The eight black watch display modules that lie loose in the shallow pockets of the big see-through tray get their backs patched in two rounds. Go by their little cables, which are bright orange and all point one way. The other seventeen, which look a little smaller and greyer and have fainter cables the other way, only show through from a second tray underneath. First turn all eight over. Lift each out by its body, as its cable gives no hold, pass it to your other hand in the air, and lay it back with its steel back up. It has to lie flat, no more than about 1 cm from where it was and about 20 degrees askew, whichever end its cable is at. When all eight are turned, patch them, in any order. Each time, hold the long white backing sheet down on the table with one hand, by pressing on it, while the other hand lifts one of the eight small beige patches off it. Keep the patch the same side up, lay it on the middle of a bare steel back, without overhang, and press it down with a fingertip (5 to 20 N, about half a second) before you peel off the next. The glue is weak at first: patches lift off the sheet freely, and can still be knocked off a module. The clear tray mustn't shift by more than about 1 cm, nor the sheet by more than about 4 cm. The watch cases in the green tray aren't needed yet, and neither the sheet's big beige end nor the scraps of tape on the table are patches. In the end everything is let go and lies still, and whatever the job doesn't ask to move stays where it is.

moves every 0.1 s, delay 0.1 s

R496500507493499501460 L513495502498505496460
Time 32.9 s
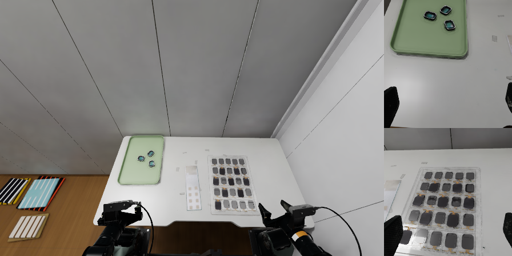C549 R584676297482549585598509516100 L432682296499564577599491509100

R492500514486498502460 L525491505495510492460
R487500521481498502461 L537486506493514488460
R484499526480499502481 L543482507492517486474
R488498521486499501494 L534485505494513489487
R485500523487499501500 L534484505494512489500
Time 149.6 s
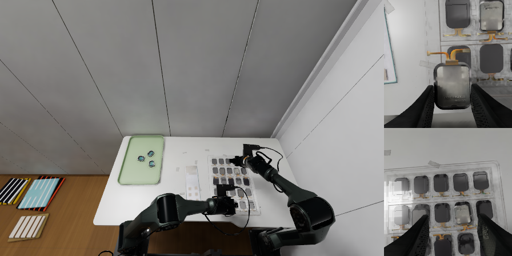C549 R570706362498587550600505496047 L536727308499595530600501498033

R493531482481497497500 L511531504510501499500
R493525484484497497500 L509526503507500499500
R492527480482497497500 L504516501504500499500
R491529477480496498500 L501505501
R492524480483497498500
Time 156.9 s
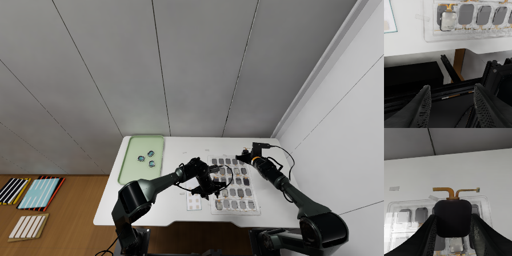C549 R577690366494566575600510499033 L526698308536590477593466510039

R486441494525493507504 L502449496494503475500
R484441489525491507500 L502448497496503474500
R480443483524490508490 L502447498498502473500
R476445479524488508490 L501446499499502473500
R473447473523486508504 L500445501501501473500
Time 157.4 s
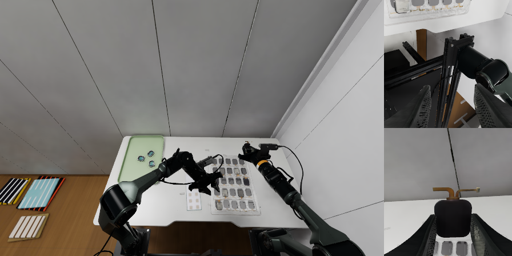C549 R571669363480537591597519514033 L526679308563572471577438513039

R470449468522485508500 L499445502503501473500
R466453462520483508490 L498445503505500474500
R465456458520482507490 L497444503506499474500
R468463459517482507504 L497450503506499476500
R471470461515483505500 L497455503506499479500
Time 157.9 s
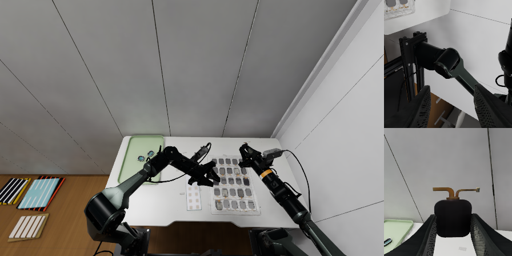C549 R560652351461510591590523536033 L526661311583551475554417512039

R474475463512485505500 L497459502506499481500
R475478462511485504490 L498463501506499483500
R476480460510485504490 L499466500506498484500
R476481459510485504504 L500468501506498485500
R483486471508490503500 L500476501505498489500
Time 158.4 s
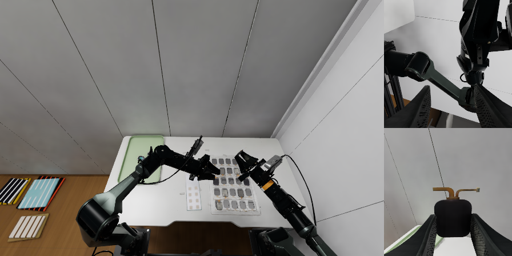C549 R549643334440492580577521560033 L526647313593530481532405507039

R484489471507490503490 L500484501503499493500
R484490469507489503490 L500489500502499495500
R483489466507488503504 L499492500502499496500
R485489469506489503500 L499492500502499497500
R487494475504492501490 L499492500502500497500
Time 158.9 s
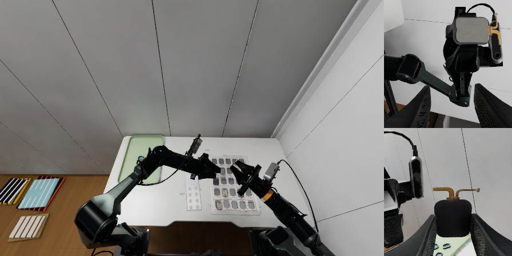C549 R541640322429484568566518573033 L526644313595525483526404505039

R489498481502494500490 L499493500
R491501486501496499504 L500495500
R494503491500497498500 L500496500
R495502493500498498490 L500498500
R496501493
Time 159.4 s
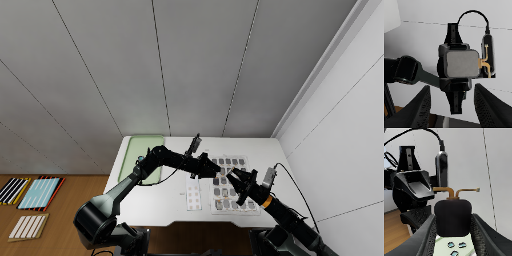C549 R536640314423482561558517579033 L526642314596523484524403504039

R496501492501498499504
R497501493500498499500
R497501494500498499490
R498500496
R499499497501500500504
